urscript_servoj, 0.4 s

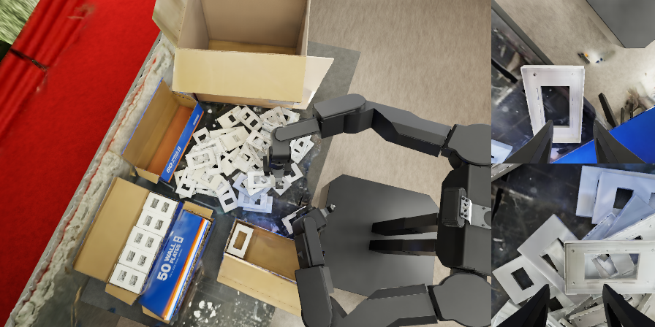R joints -64 16 65 -51 -42 75 57, 518 -80 100, -4 25 -97, 96 27 3, 47. L joints 62 -23 -88 90 43 -67 -67, 356 66 56, 1 0 -100, -69 73 -1, 38. Camera 554 203 1263, 7 -25 -97, -97 -25 -1
servoj([-1.1247, 0.2859, 1.1262, -0.8913, -0.7316, 1.3175, 0.9938]) # right
rq_move(134) # right
servoj([1.0850, -0.4043, -1.5290, 1.5630, 0.7456, -1.1657, -1.1688]) # left
rq_move(159) # left

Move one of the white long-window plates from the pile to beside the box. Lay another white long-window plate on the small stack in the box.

servoj([-1.1254, 0.2808, 1.1262, -0.8891, -0.7298, 1.3184, 0.9928]) # right
rq_move(136) # right
servoj([1.0818, -0.4026, -1.5290, 1.5584, 0.7456, -1.1646, -1.1688]) # left
rq_move(160) # left
